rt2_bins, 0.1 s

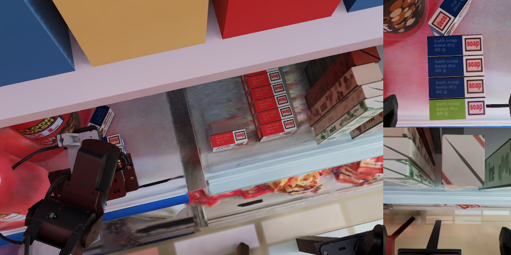R 192 -358 304, 44 0 -90, 0 -100 0, 98. L 278 189 124, 48 0 -88, 1 -100 0, 98. Camera 130 41 885, 24 -6 -97, -23 -97 0

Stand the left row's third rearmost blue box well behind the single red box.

0 128 128 128 128 128 128 0 130 127 126 128 128 128 0
